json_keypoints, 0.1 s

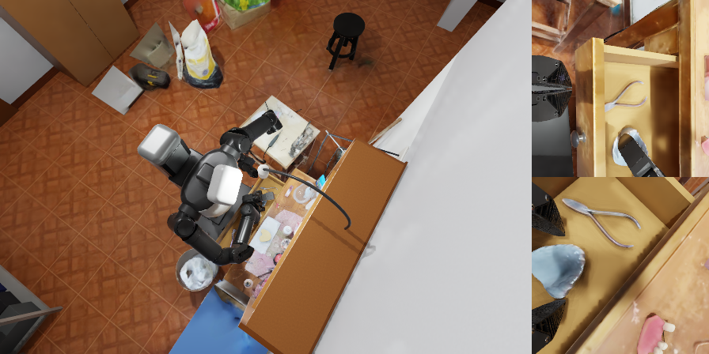R 189 145 49, 16 28 -95, 63 -77 -12, 79. L 68 268 73, 63 -6 -77, -9 -100 0, 0. Camera 394 -177 1705, -16 28 -95, 87 49 0
{"right": {"points": [169.8, 111.3, 162.8, 157.9, 183.1, 55.3, 220.7, 107.2, 43.5]}, "left": {"points": [-8.0, 275.5, 165.8, 66.8, 258.3, 73.0, 68.7, 278.3, 73.0]}}

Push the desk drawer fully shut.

{"right": {"points": [170.6, 111.1, 163.5, 159.1, 182.7, 55.9, 221.5, 106.5, 44.2]}, "left": {"points": [-8.1, 275.2, 165.7, 66.7, 258.1, 72.9, 68.6, 278.0, 72.9]}}
